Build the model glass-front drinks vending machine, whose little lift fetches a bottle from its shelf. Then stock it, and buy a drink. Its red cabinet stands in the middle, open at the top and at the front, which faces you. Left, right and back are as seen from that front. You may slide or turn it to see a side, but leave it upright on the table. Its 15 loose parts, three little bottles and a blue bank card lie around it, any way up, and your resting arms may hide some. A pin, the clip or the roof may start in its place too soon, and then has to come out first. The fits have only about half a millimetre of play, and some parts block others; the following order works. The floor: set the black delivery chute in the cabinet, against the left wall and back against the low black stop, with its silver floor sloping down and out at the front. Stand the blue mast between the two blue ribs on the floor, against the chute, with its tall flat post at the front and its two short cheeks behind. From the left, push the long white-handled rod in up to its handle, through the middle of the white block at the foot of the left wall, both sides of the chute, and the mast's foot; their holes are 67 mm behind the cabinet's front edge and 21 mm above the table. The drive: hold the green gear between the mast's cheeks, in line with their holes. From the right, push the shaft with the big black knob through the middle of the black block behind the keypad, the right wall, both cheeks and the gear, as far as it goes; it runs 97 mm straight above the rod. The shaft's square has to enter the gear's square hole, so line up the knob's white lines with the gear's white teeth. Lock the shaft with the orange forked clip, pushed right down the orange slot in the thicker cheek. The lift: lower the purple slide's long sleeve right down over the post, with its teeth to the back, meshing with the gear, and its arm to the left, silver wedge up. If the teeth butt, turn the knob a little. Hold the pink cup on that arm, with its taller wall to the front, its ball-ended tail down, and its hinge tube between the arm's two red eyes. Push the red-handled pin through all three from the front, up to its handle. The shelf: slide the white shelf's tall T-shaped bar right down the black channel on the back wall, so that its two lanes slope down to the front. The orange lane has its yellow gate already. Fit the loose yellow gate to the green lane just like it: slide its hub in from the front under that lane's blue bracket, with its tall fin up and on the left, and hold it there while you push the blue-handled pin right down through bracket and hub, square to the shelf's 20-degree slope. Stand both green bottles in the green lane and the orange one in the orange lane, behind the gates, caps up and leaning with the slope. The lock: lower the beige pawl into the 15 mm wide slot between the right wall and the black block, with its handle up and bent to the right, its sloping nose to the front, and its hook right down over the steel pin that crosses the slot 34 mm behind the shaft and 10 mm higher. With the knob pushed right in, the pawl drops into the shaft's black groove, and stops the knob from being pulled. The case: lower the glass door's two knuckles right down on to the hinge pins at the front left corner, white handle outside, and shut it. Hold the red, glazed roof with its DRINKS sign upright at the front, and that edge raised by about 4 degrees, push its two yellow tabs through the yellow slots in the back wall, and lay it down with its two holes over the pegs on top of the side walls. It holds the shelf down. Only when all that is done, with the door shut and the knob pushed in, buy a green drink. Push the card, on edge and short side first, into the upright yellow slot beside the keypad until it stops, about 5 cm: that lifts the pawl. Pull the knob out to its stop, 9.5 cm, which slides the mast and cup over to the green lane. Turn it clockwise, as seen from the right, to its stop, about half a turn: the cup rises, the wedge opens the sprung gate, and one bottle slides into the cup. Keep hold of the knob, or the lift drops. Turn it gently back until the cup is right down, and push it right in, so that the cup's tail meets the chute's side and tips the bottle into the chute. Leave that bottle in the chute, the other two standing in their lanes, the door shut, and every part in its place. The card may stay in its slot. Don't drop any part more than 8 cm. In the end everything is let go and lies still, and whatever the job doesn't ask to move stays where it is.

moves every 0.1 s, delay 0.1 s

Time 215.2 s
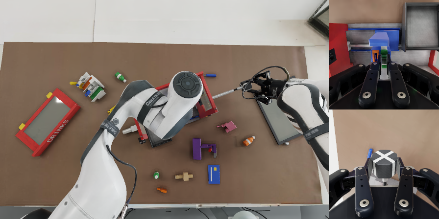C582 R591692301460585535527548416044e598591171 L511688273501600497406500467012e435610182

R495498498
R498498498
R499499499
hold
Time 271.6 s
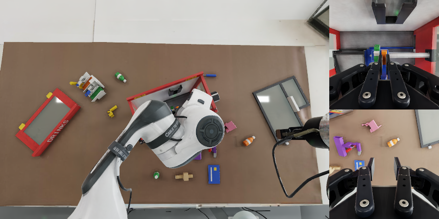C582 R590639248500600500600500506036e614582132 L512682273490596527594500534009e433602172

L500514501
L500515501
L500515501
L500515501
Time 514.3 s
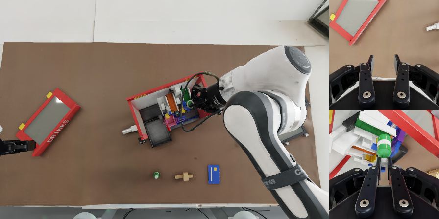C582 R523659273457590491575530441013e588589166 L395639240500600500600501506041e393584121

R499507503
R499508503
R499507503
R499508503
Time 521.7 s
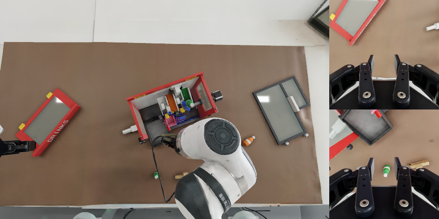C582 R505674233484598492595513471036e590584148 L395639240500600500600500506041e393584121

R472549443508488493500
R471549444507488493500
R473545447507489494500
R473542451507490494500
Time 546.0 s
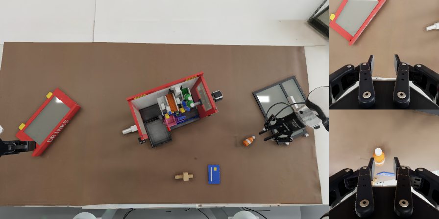C582 R614712245441569458558500418034e610600185 L395639240500600500600500506041e393584121

R501506509502502499500
R502506506
R501505504
R500504503
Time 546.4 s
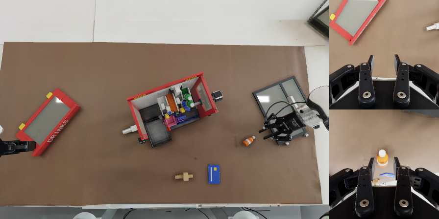C582 R614712247440570461556502417034e610600185 L395639240500600500600500506041e393584121

R500503502
R501503502
R501503502
R501502502
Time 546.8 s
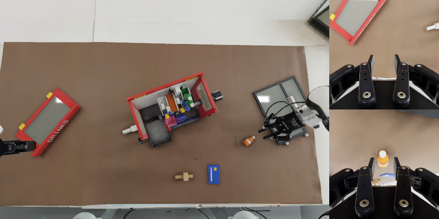C582 R614713247440570461556502417034e609600185 L395639240500600500600500506041e393584121

R500502501
R500502501
R500502501
R500502501
R500502501
R500502501
R499504500
R497506499
R496506498
R495506497
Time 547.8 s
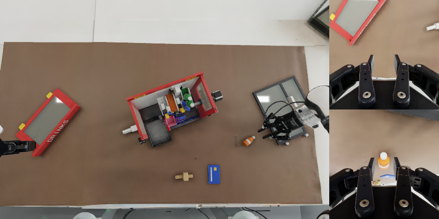C582 R613714248441570461556501417034e609601186 L395639240500600500600500506041e393584121

R494507496
R494506495
R494507494
R493507492
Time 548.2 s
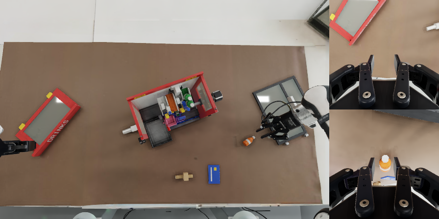C582 R612715248441570460557501418034e609601186 L395639240500600500600500506041e393584121

R494506492
R493506491
R492506491
R493505492
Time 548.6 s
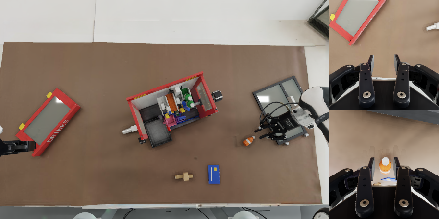C582 R611717247441570460556501417034e608602187 L395639240500600500600500506041e393584121

R492505491
R491506491
R492505491
R491505491
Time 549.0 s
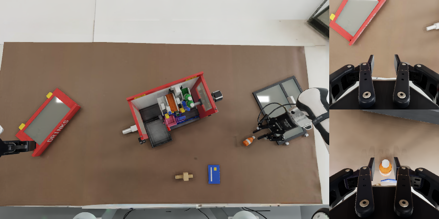C582 R610719246441571460556500417034e608602187 L395639240500600500600500506041e393584121

R491505491
R492504491
R493503492
R494501493
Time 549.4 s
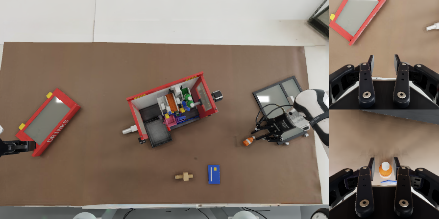C582 R609721246441571460556500417034e607602187 L395639240500600500600500506041e393584121

R495500494
R495499494
R495499494
R496499494
R496498495
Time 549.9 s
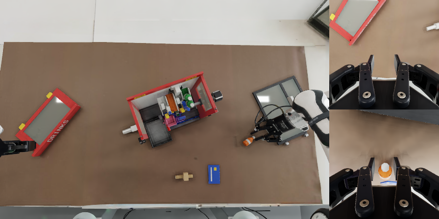C582 R608721245441570460556500417034e607601187 L395639240500600500600500506041e393584121

R496498495
R496498495
R496498495
R497498496
R498498496
R499498498
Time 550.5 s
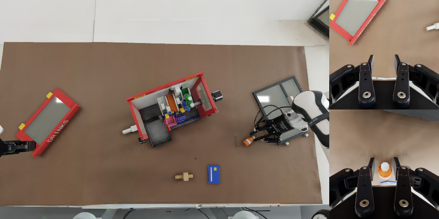C582 R607721244441570460556501417034e607601186 L395639240500600500600500506041e393584121

R500498499500500500466
R501498499500500500466
R501498499500500500467
R501498499500500500483
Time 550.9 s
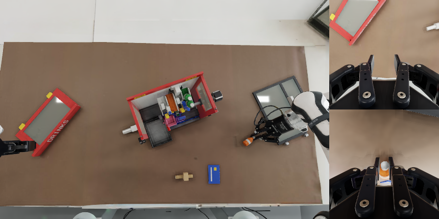C582 R607721244441570461556501417013e607601186 L395639240500600500600500506041e393584121

R502498499500500500487
R502498500500500500487
R502498500500500500487
R502498500
R502498500
R502498500
R502498500
R502498500
R501498500
R501499499
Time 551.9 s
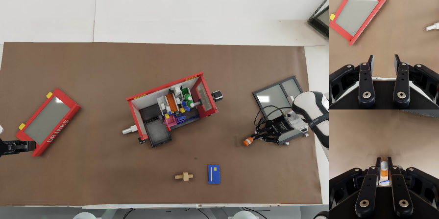C582 R607721244441570461556501417013e607600186 L395639240500600500600500506041e393584121

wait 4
R500486499
R500473498
R489458500503502495490
R478447500505503491490
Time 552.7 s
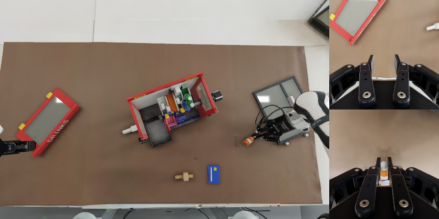C582 R607717245441571463556503417013e607597181 L395639240500600500600500506041e393584121

R461439501509506484490
R448437502513507480490
R439438500515508477490
R437440498517509477490
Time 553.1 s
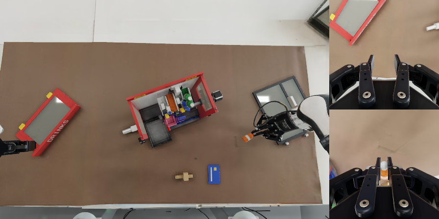C582 R595699250452584475552503414013e604588163 L395639240500600500600500506041e393584121

R438443498517510477490
R441447500517511477490
R442450503518511477490
R442453506518511476490
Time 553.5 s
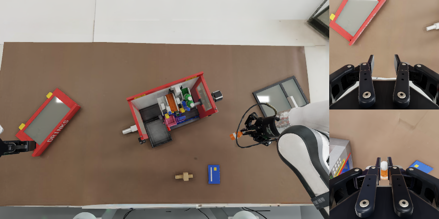C582 R575680251474596496545508411013e603582141 L395639240500600500600500506041e393584121

R441455509518511476490
R440456511518511476490
R439457514518512476490
R438456518518512477490
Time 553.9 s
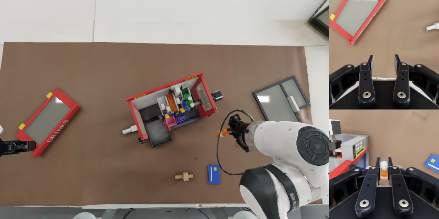C582 R558668251498599515540514409013e601582131 L395639240500600500600500506041e393584121

R442460519516511479490
R447466520513511480490
R452472522511511482490
R454476524510511483490
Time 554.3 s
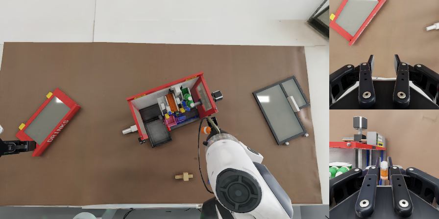C582 R541655253522591534537524410013e596582133 L395639240500600500600500506041e393584121

R457481523509510485490
R460483522508510486490
R462485520508509487490
R463485519508509487490
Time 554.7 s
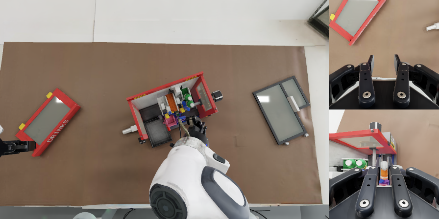C582 R529648256539582542535529411013e589583143 L395639240500600500600500506041e393584121

R465487518508509488490
R467489517508509489490
R470495518506509491490
R473501518505509492490
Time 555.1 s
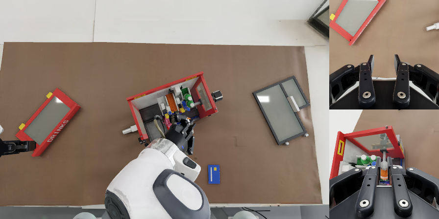C582 R519643258551572548536533413013e581587153 L395639240500600500600500506041e393584121

R480507518503507495490
R486512518502506497490
R492514517501506498490
R496513515501505498490
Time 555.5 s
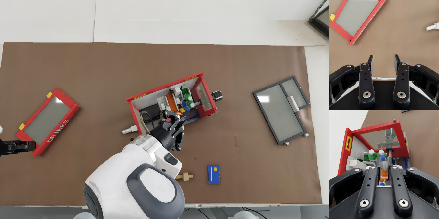C582 R513645262555568549535535413013e575591161 L395639240500600500600500506041e393584121

R497513513501505498490
R497513512501505498490
R497513512501504498490
R497514512501504499490
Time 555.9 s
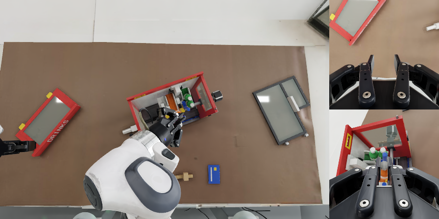C582 R513647263556568548534534413013e574592163 L395639240500600500600500506041e393584121

R497514512501504499490
R496514513501504499490
R496513514501504499490
R496513515501503499490
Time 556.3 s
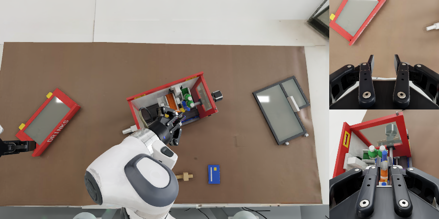C582 R513650264556568548534534412013e573593165 L395639240500600500600500506041e393584121

R495515516502503499490
R495517516502503499490
R495515515502503500490
R495512513502503500490
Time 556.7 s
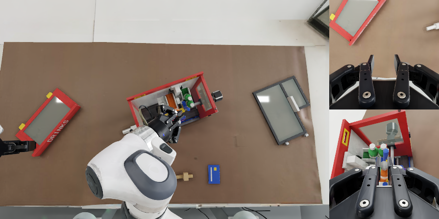C582 R512652266557567547534534412013e572594166 L395639240500600500600500506041e393584121

R496508511502503500490
R496505510502503499490
R496505509502503499490
R497505509501503499490
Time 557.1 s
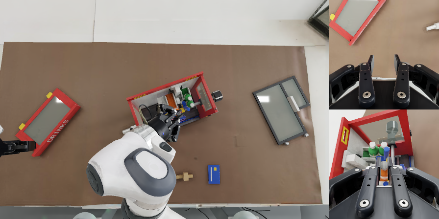C582 R512653267557567547533534412013e572595167 L395639240500600500600500506041e393584121

R497506509501503499490
R498506509501503499490
R498506509501503499490
R498506509501503499490
R498506509501503499490
R498506509501503499490
R498506508501503499490
R498505505
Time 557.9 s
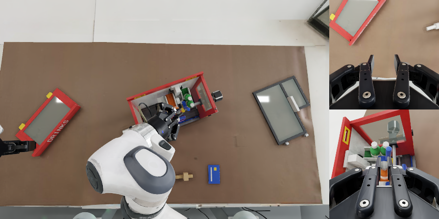C582 R511654269557567547532535412013e570596168 L395639240500600500600500506041e393584121

R499502501
R501499498
R502497497
R502497497
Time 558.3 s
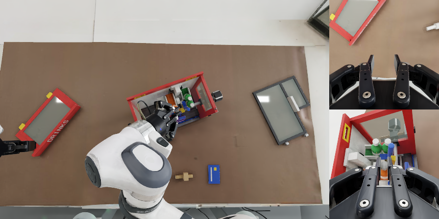C582 R511656269558567547532535412013e569597169 L395639240500600500600500506041e393584121

R502498498
R503498498
R503498499
R503499499
R503499498
R502499498
R502499498
R502499498
R503499498
R503499498
R502499499
R502499499
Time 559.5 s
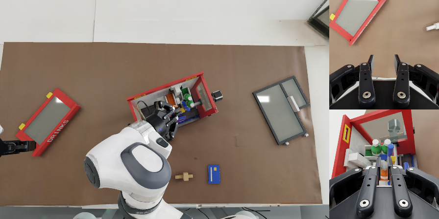C582 R511655269558567547531535412013e569597169 L395639240500600500600500506041e393584121

R502499499
R502502499
R501505500501500500490
R501506500
R501509500502500499490
R501510501
R501510501
R501510501
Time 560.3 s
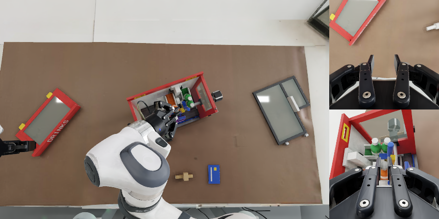C582 R510657270559566547531535412013e568598170 L395639240500600500600500506041e393584121

R501510502
R501509502
R501510502
R500511503
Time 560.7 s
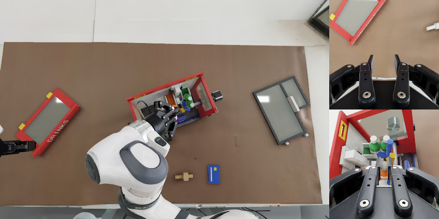C582 R511659270559566546530535411013e568599171 L395639240500600500600500506041e393584121

R500510503
R499511503
R499511504
R499510503
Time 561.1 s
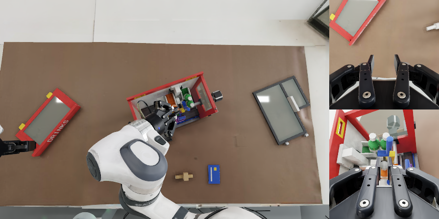C582 R510661271560566546530535411013e567600172 L395639240500600500600500506041e393584121

R499511503
R499511504
R500510503
R500500500500500500490
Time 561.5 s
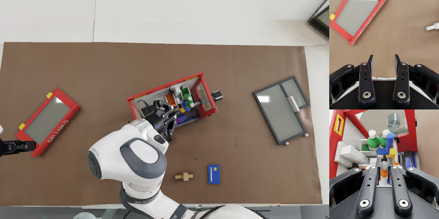C582 R510663271560565547530535412013e567600172 L395639240500600500600500506041e393584121

hold
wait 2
R500500500500500500524
R500501500500500500524
R500501500500500500524
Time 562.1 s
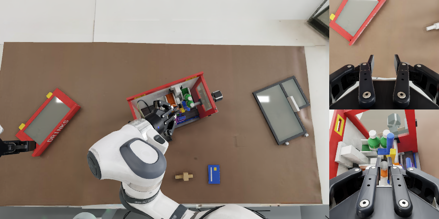C582 R510663271560565547530535412018e567600172 L395639240500600500600500506041e393584121

R500501500500500500514
hold
hold
hold
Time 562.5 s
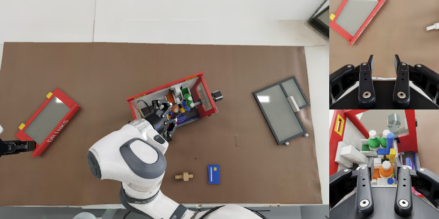C582 R510663271560565547530535412037e566600172 L395639240500600500600500506041e393584121

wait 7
R495494496
R491489492
R487484489
R485482486
R484482486
R484483487
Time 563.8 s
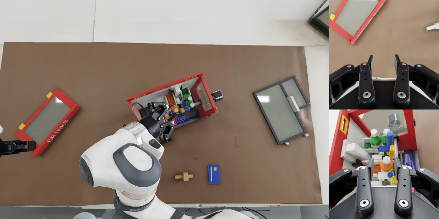C582 R506659268559565548531537412037e565600171 L395639240500600500600500506041e393584121

R489489491
R494494496
R499499499
hold
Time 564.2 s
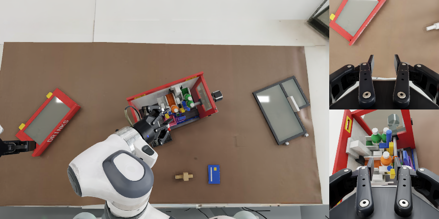C582 R503655266559565548530537412037e563601170 L395639240500600500600500506041e393584121

hold
hold
R502499500
R501499500
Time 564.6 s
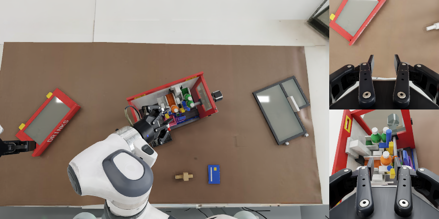C582 R503655266560565547530537412037e563601170 L395639240500600500600500506041e393584121

hold
hold
hold
hold
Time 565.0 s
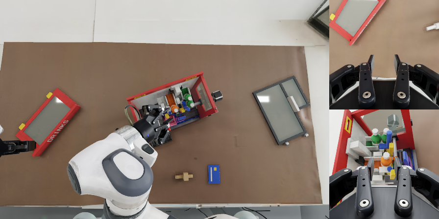C582 R503655266560565547530536412037e563602171 L395639240500600500600500506041e393584121

hold
R511495504496499504494
R522489509493498507494
R538480515489497512487
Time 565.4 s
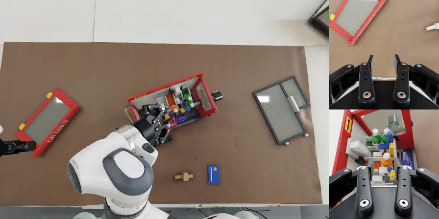C582 R504655267560566546530535411034e564601171 L395639240500600500600500506041e393584121

R549471519487496516492
R558460520487495518487
R563454518487495519493
R566456517486495519487
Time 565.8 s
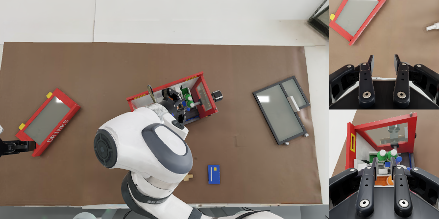C582 R517646275548580536528525407021e574596171 L395639240500600500600500506041e393584121

R567460518485494520493
R568476522484494521486
R568489527484495523492
R561517527485496521490
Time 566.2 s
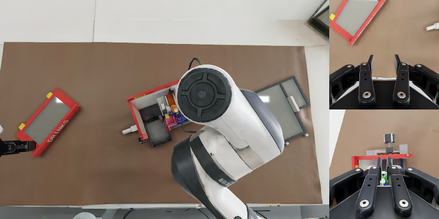C582 R540635281529593522530513405007e585591168 L395639240500600500600500506041e393584121

R552539526487496519500
R535562520491497515500
R522577514494498511500
R514582507496499508500
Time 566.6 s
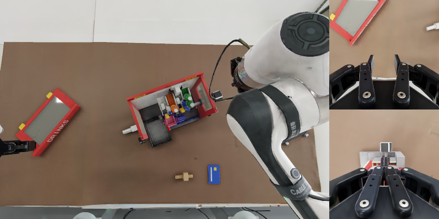C582 R557644289512599509532505406001e592592172 L395639240500600500600500506041e393584121

R512578501496500507500
R512565499497500506500
R513554499498501506500
R512542499499501505500
